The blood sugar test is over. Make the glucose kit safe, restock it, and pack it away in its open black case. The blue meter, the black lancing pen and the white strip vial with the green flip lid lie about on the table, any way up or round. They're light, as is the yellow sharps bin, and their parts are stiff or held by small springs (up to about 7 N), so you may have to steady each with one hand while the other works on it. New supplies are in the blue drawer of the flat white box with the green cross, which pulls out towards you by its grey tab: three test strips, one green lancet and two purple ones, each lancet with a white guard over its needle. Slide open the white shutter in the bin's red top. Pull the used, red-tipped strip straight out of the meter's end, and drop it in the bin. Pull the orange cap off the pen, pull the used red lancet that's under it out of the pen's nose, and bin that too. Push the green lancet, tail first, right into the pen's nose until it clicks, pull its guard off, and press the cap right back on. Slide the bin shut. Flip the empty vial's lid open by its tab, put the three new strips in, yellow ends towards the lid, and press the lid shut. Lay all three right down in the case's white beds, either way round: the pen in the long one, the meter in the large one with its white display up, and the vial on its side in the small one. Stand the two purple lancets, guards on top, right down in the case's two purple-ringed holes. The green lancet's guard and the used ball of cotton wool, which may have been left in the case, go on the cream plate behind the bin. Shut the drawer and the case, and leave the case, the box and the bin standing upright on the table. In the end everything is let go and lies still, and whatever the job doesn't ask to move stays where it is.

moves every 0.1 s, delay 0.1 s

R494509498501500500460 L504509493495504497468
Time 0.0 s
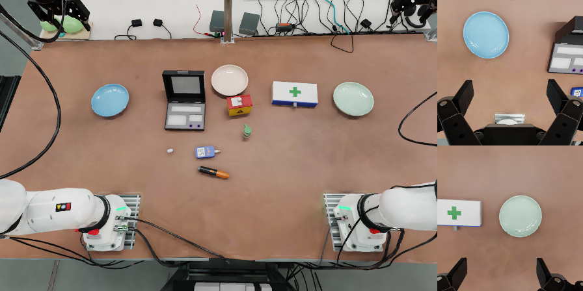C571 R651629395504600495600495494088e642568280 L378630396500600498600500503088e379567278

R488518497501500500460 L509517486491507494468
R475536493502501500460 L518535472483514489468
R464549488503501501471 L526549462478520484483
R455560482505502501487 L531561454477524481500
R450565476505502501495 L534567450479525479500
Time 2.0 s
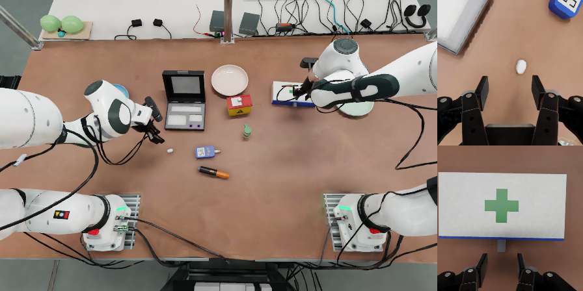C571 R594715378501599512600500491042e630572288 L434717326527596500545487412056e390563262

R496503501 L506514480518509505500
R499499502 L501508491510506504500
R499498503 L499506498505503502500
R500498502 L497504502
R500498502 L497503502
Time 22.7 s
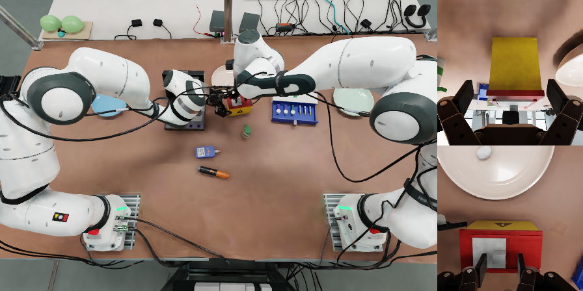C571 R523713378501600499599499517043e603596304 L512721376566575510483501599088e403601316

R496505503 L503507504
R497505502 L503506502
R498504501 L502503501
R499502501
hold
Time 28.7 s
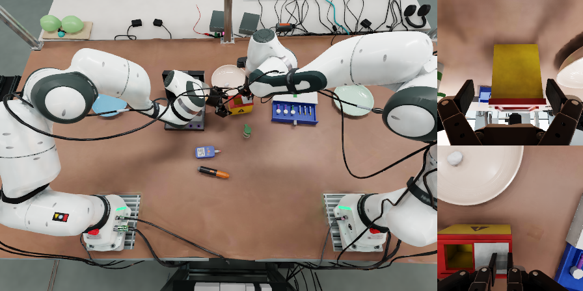C571 R535714382501600501599499516017e608592304 L512723376566575509485501599086e403603317

R495500494 L501499503
R495500494 L502499503
R495500494 L502499502
R495500494 L502499502
R495500495 L502499502
R496500497 L502499502
R497500499 L495492501
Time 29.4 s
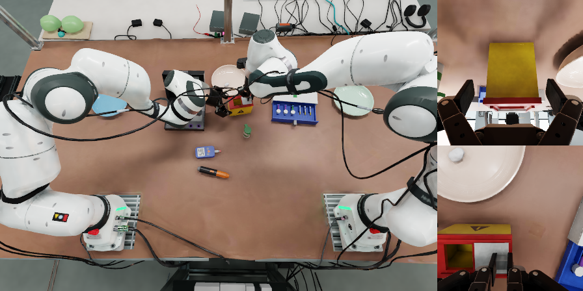C571 R534714380500600500599500516017e608591304 L512723376566575510485500599086e403601316

L488485499
R499500502 L474476488499499503494
R499500502 L460470475498500507494
R499500502 L452479450496500515494
R499500502 L449489430495500522500
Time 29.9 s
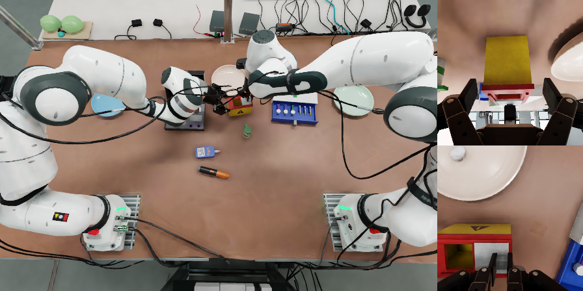C571 R534714379500600500599500516017e608591304 L505717372561579509487500599080e405593307

R499500502 L449499416496500528500
R500500502 L453504411497500530500
R500500502 L455505411497500530500
R500500502 L454507413497501529500
L455508421497501527500
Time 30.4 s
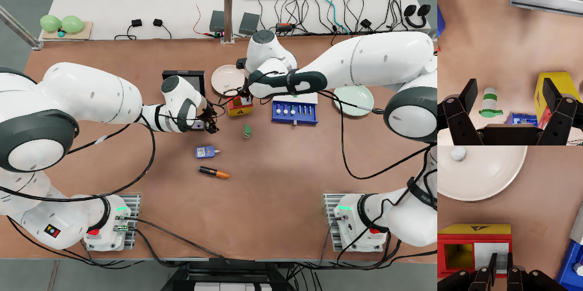C571 R534714380500600500599500516017e608591304 L493718344532595504489500599080e411578286

L457510428497501525500
L463509440497500521500
L468509450498501518500
L475507464499501514500
L480506473499501510500
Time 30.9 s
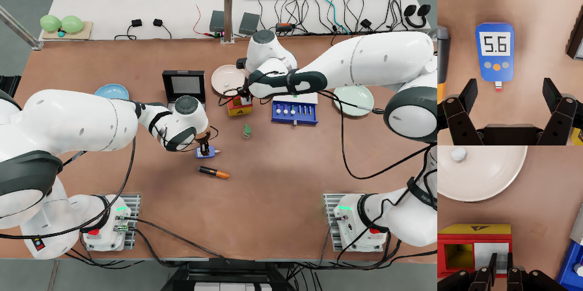C571 R534714380500600500599500516017e608591304 L482721322505600500490500600080e413572272

L486504484499500506500
L489503491500500504500
L491502495
L492502496
L493501495
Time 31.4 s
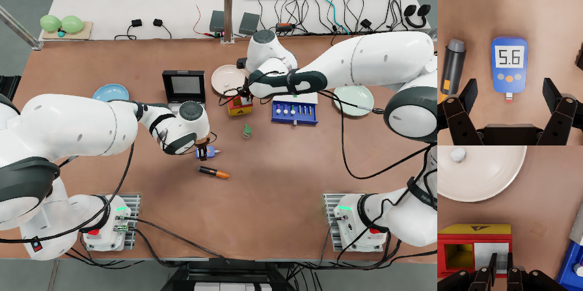C571 R534714380500600500599500515017e608591304 L480721320501600500490500599080e412572271

L494501494
L495501495
L497500496
L498500498
hold
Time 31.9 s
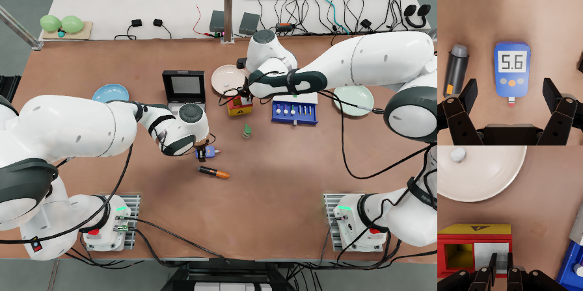C571 R534714380500600500599500515017e608591304 L478721318500600500490500600080e412572270

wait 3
L501510501
L501519501
L501529501
L503538502
L505539503
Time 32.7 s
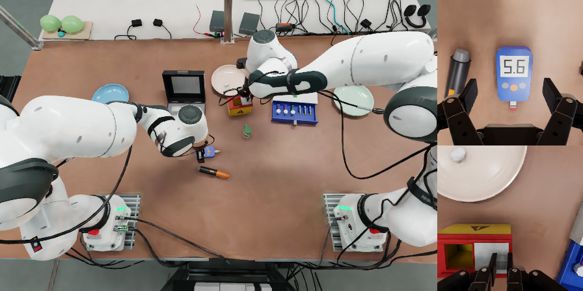C571 R534714380500600500599500516017e608591304 L476725317499600500490500600080e414573271

L506537503
L508527503
L509518504
L511512505
L511509505
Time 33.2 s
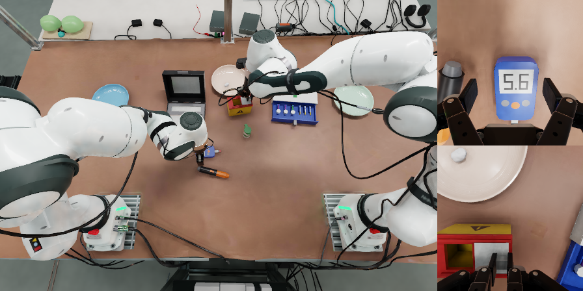C571 R534714380500600500599500515017e608591304 L475731317498600500491500600080e418575273

L511509505
L510509505
L509509504
L506509503e510507502
L503506502
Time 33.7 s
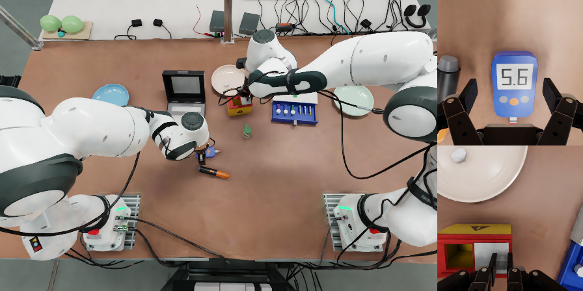C571 R534714380500600500599500515017e608591304 L478733318499600500489500599080e419577274

L501503502
hold
L500497500
L499496499
L499497498
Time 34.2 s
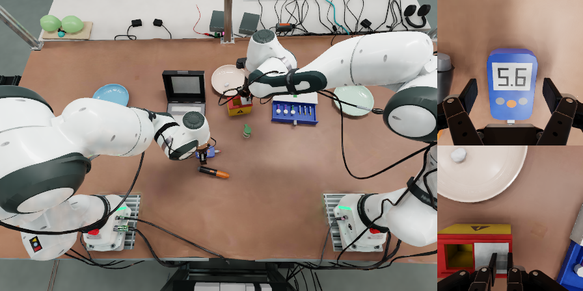C571 R534714380500600500599500515017e608591304 L479734319500600500490500600080e421578275

L498497498
L498497499
L498497499
L498497499
L498497499
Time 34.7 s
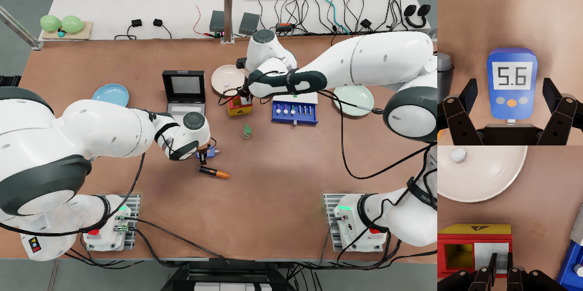C571 R534714380500600500599500515017e608591304 L479734319500600500490500600080e421578274

L498497498
L498497498
L498498498
L497498498
L497499498
L497500498
L498500499
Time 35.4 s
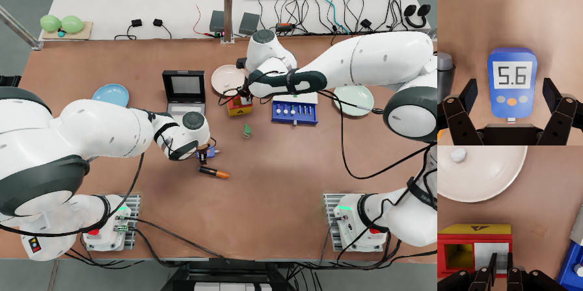C571 R534714380500600500599500515017e608591304 L478733318500600500490500600080e421577274

hold
hold
hold
R500500500500500500517 L500500500500500500460
R500500500500500500517 L500500500500500500460
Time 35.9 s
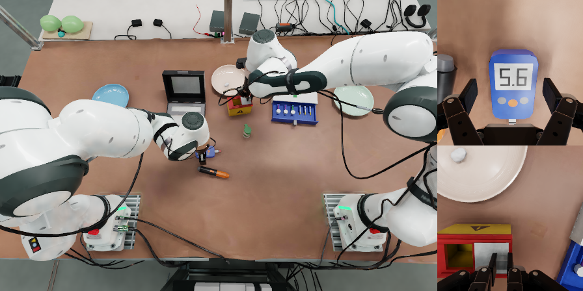C571 R534714380500600500599500515017e608591304 L478733318500600500490500600080e421577274

R500500500500500500517 L500500500500500500460
R500500500500500500509 L500500500500500500460
L500500500500500500460
L501500500500500500460
L501500500500500500460
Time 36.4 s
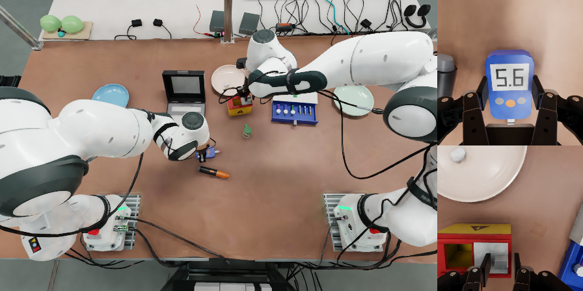C571 R534714380500600500599500515033e608591304 L478733318500600500490500600054e420577274

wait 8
R500488500 L500488500
R500477500 L500476500
R498462494497510502516 L509457504499498490490
R497451486495520505516 L517442508499495480490
R493450476490532508516 L520445509498494473490
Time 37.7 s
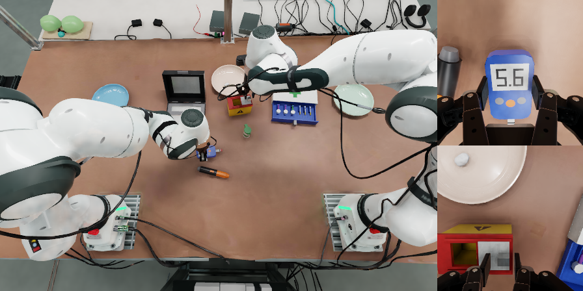C571 R533706380498600498600502506048e609589302 L483723318511599497487504599054e415574272

R495463477491526507500 L513458511500494474490
R495470473490530508500 L509471512501494476490
R498484477492522506500 L508481512502493479490
R496483472489529507500 L512485513501493479490
R498487476491522505500 L514485514501493479490
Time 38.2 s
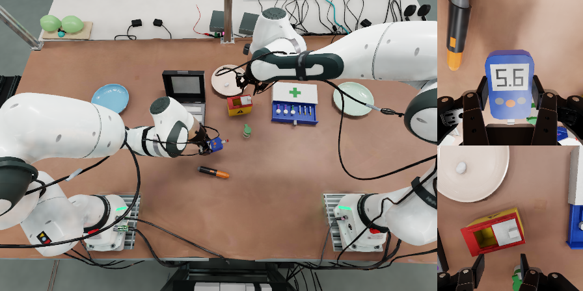C571 R530696375488599490596509474050e612584299 L489712320543590496482512598054e406569271

R497480473488528506500 L519481517499493476490
R499483477491521505500 L520481518499493478490
R497477473487528506500 L527475520496493471490
R495473469484534506500 L532469523494492464490
R494468465480540506500 L536465525492491458490
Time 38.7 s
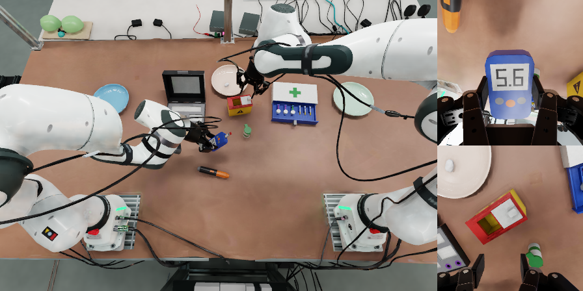C571 R527691370479596483585509448050e614581296 L497705323570572497481523595054e404569274

R494466464478542505500 L534464529491491456490
R494465463476542503500 L530470527489492458490
R494465463474542502500 L527479524488494460490
R493465464472542501500 L523489520489495466490
R493465465471541501500 L521495518490496471490
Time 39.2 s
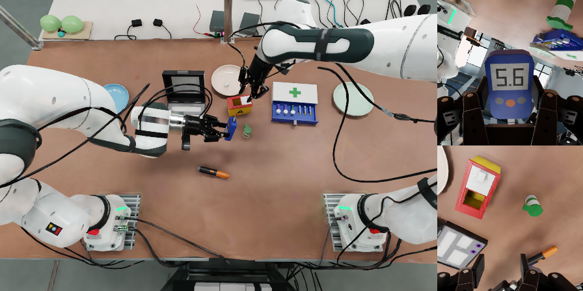C571 R522678358463587468545487411050e618577291 L510686330598517497495544590054e402573284

R493467467472539500500 L518502517491497479490
R494469469472536499500 L516505515493498485490
R496473473475531498500 L510509512495499492490
R497476476478527498500 L506510510497499496490
R498481481483521499500 L503511507497499499490
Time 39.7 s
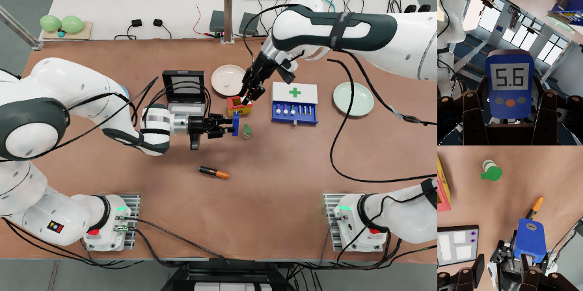C571 R519669349452578459510458410050e620574287 L515684332600500497502548587054e405579293

R499485485487517500500 L501511506
R500490489491512501500 L500512505
R502492492494508501500 L500512505
R502494494496506501500 L500511504
R502494495497506501500 L501509504
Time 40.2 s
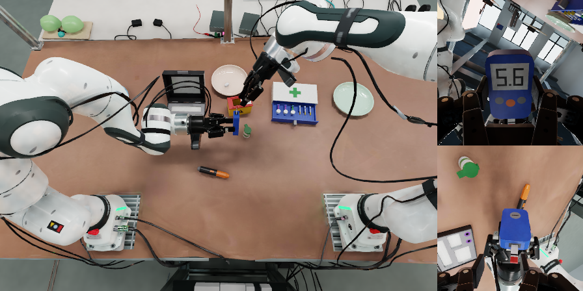C571 R519667347450575457502452412050e621573286 L515686333600500498502549587054e405580295

R501494495498506502500 L501506503
R501494495498505502500 L501502501
R502495496499504501500
R503496498500503500500 L500498499
R501498501 L500497499
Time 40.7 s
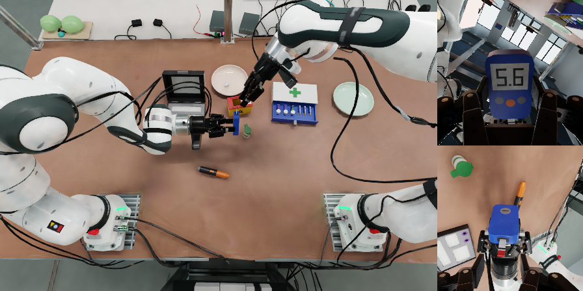C571 R519665346447574457500450414050e622572285 L515687334600500498501550586054e406582297

L500497499
R499502502 L500498499
R498502501 L499498498
R498502501 L499498498
R497501501 L499498498
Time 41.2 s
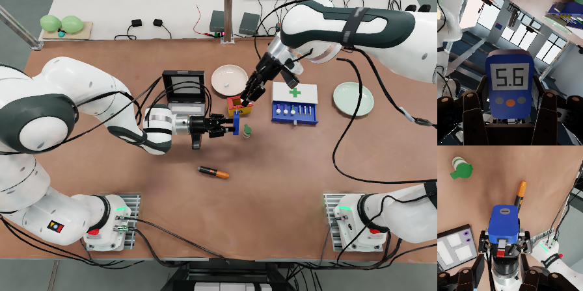C571 R520665346447574458498450413050e623571283 L515687334600500498501550586054e406582297

R497501501 L499498498
R498501501 L499498498
R498501501 L499498498
R499501502 L499498498
R499501502 L499498498
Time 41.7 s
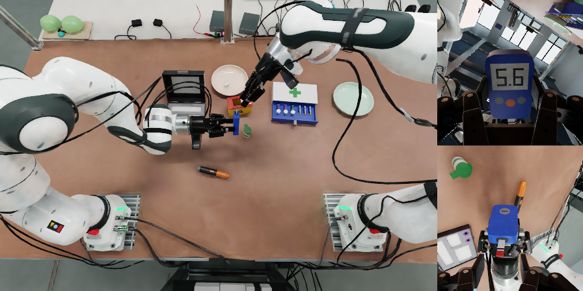C571 R519665346447574458498450413050e622571283 L515687334600500498501551586054e406582297

R499501502 L499498498
R499501501 L499499498
R498500501 L499500498
R498500501 L499500498
R498500501
R498500501
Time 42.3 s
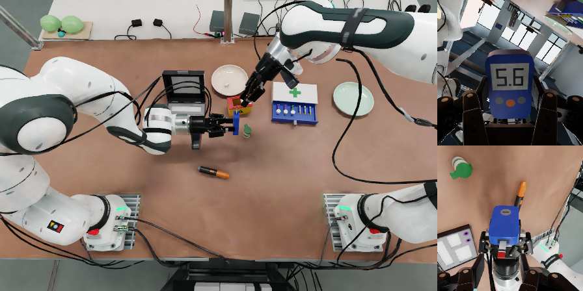C571 R519665346447574458498450413050e622572283 L515687334600500498502551586054e406581296

hold
hold
hold
hold
hold
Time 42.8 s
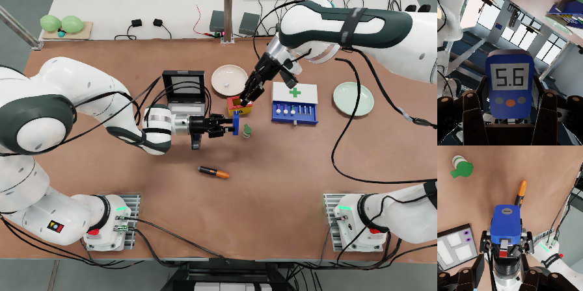C571 R518666346447574458499450413050e622572284 L515687334600500498502551586054e406581296

hold
R498504497499500501500
R494508496498501501500
R491512494
R488514493498501501500
R488514493498502501500
R489512493
R493508495
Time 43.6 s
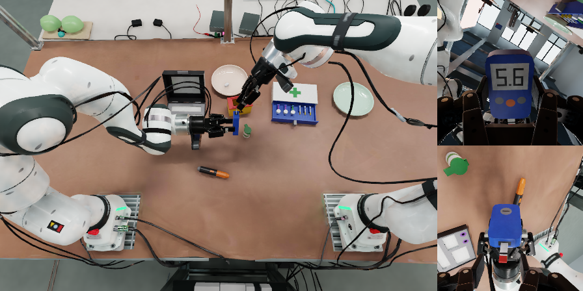C571 R515670344446572457498448415050e620573286 L515687334600500498502551586054e406581296

R496504497
R499501498
hold
hold
hold
hold
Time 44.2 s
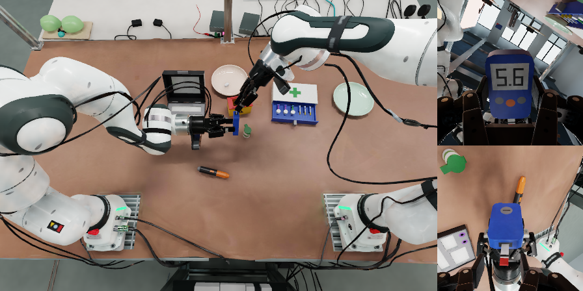C571 R514671344446572457498447415050e620574286 L515687334600500498502551586054e406581296

R501501498
R502501498
R503501498
R503500499
R503499499
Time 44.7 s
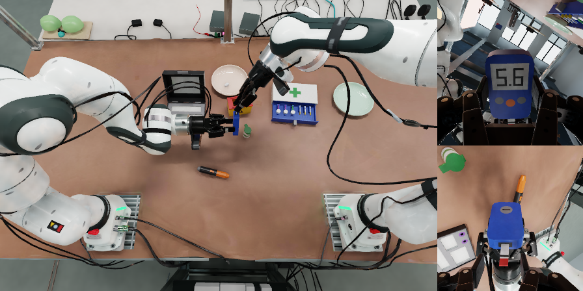C571 R514671344445572457497447415050e620574286 L515687334600500498502551586054e406581296

R502498499
R501497499
R501497499
R501498499
R501499499
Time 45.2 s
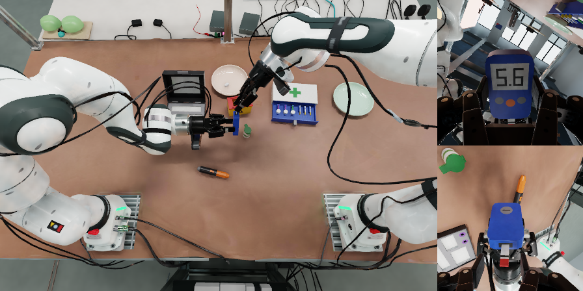C571 R514671344445572457497447415050e620574286 L515687334600500498502551586054e406581296

hold
hold
hold
hold
hold
R500500500500500500460
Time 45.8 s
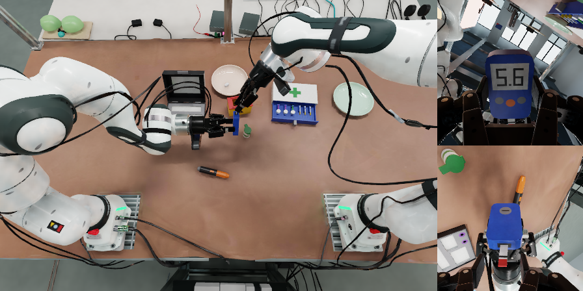C571 R514671343445572457497447415050e620573286 L515687334600500498502551586054e406581296

R500500500500500500460
R500500500500500500460
R500500500500500500467
R500500500500500500482
R500500500500500500489
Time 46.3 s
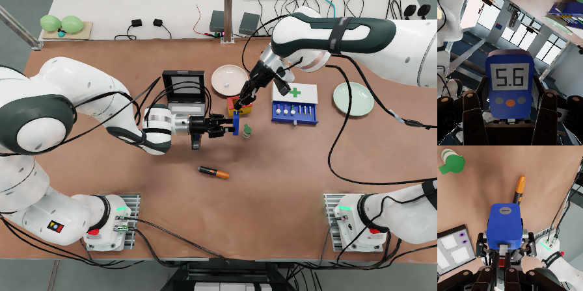C571 R514671343445572457497447415011e620573286 L515687334600500498501551586054e406581296

R500500500500500500489
R500500500500500500489
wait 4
R500493505
R500485509
R501476515
R500468519
R500468528502499499490 L499504497
R500470536505499498490 L498508494
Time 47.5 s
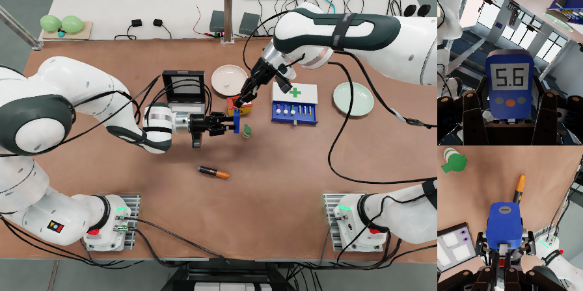C571 R515667346445572457499448415011e620573286 L516683336600498499501549587054e405581295

R499496546513499497490 L496513491
R499521555520500495490 L495518488499501503490
R499546565526500494490 L495520483499502503490
R502565573531499492490 L497517478500504502490
R506575579533499491490 L502510472500506499490
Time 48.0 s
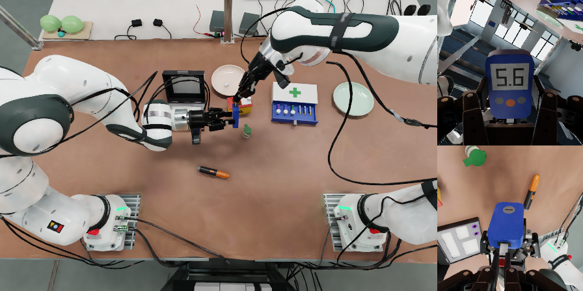C571 R512671352447578467499461408011e619574286 L513687342600503505494551586054e405581296

R511582583534499490490 L507499466501508496490
R516579583532500489487 L513486461502509494490
R520577582529500489486 L518474457504511491490
R522569578525500490485 L522464452505513490490
R523564574522500491485 L524456449507514488490
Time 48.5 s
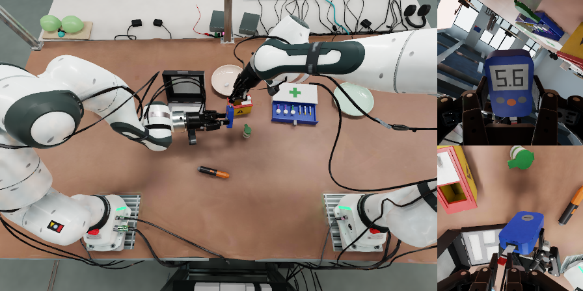C571 R509685361451586487500485401016e615577288 L508700348599512511484556582055e406584300

R524558570519501491484 L526450445508515487490
R524553565516501492490 L528447443509515487490
R500500500500500500490 L529445441509516486490
R500500500 L529446442509516486490
R500500500 L528446443509516486490
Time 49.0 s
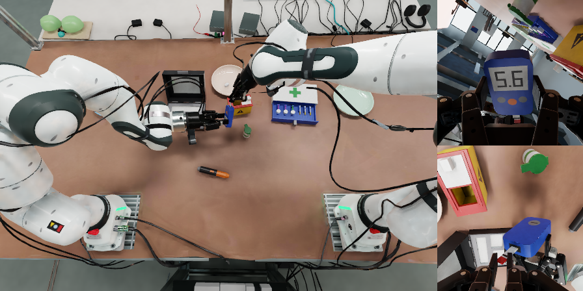C571 R511684360453587487501486401016e614576288 L509698346599510510486556581056e407585300

R498505506 L525451449509514489490
R496510509 L521457453509513490490
R495512511 L519460455509513491490
R495513512 L518461456509512491490
R495513512 L518462457509512491490
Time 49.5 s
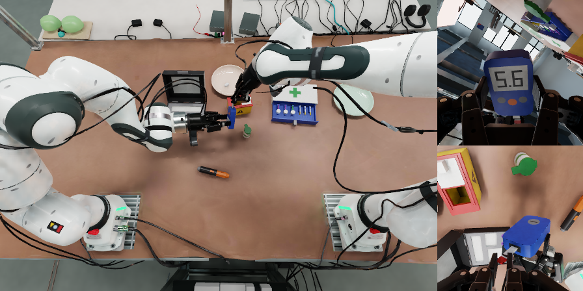C571 R512682358453587487501486401016e616574285 L511696344599508509488556582056e407584299

R495512512 L518462458509512491490
R495511512 L518462458509512491490
R496511512 L518462458509512491490
R496510512 L517462459509512491490
R496510511 L517462459509512492490
R496510511 L517463459509512492490
R496511511 L516463459509512492490
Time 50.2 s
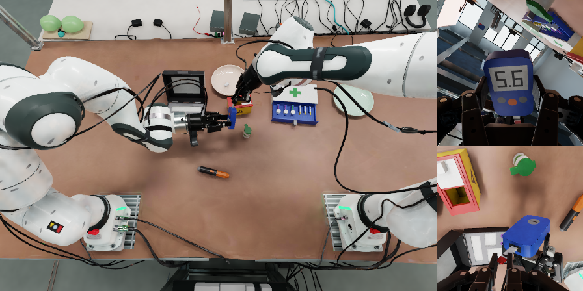C571 R512681357452587487501486401016e616574284 L511696344599508508489556582056e407584299

R496512512 L516464460508512492490
R495512512 L516465460508512492490
R495513513 L515465460508511492490
R495513513 L515465461508511492490
R495513513 L515465461508511492490
R495512513 L515465461508511492490
R495512513 L515465461508511492490
R495512513 L515465461508511492490
R495512513 L515465461508511492490
R495512513 L515465461508511492490
R495512513 L515465461508511492490
R495512513 L515465461508511492490
R495512513501502500534 L515465461508511492490
R495512513501502500534 L515465461508511492490
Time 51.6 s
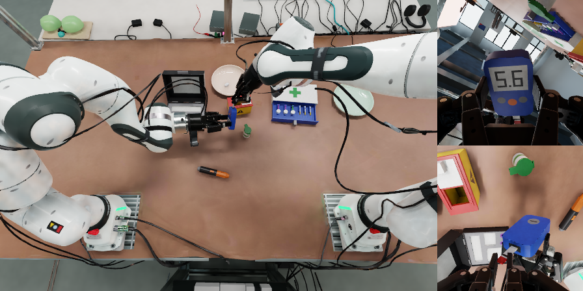C571 R512681357452587487501486401020e617574284 L511696343599508508489556582056e407583298

R495512513501502500534 L515465461508511492490
R495513513501502500525 L514465464508510492490
R494513511501501500513 L512467469508509492490
R493513510 L510469472508509493490
R493513510 L510469473508509493490
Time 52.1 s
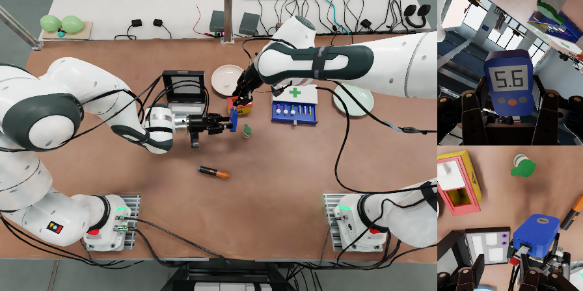C571 R513681358452587488501486401050e617574284 L512695340600507506491556583056e407583298

R493513510 L510469473508509493490
R493513510 L510469473508509493490
R493513510 L510469473508509493490
R493513510 L510469473508508493490
R493513510 L510469473508508493490
R493513510 L510469473508508493490
R493513510 L510469473508508493490
R493513510 L510469473508508493490
R493513510 L510469473508508493490
R493513510 L510469473508508493490
R493513510 L510469473508508493490
R493513510 L510469473507508493490
R493513510 L510469473507508493490
R493513510 L510469473507508493490
R493513510 L510469473507508493490
R493513510 L510469473507508493490
R493513510 L510469473507508493490
R496505504496501502500 L510469473507508493490
R499498498492502504500 L510469473507508493490
R503490491487502506500 L510469473507508493490
R505483486485501507500 L509471475507508493490
R506479483483500507500 L506475477507507494490
R506477482483500506500 L503481482505505495490
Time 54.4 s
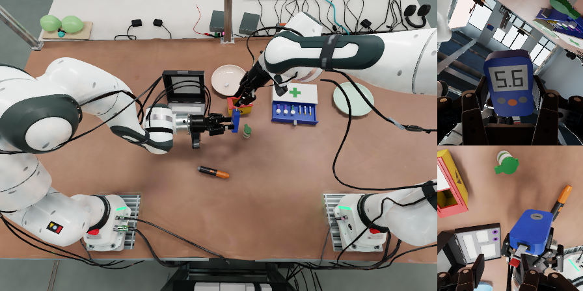C571 R516675352446580474500469405050e620572284 L515688336600501500499552585056e407582296

R507477483484500506500 L500490488503503498490
R508477485484500505500 L497499495
R510478490484501505500 L494506501
R510478494483501505500 L493511506
R509481499484500505500 L494511509498498501490
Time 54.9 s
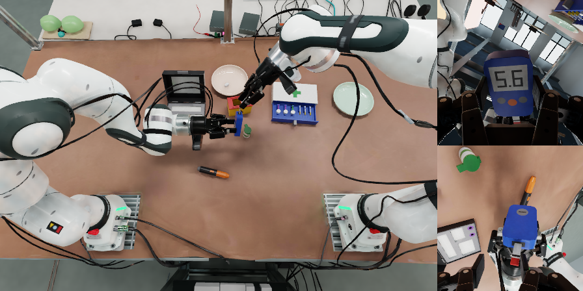C571 R519668346441570460502452413050e623571283 L516684331600499496503549587056e406580294

R506484504486500504500 L496510511498498501490
R502489506490500503500 L498508511
R497495507494500501500 L500507509
R495499506496500500500 L502506506
R493501505496499500500 L503504504
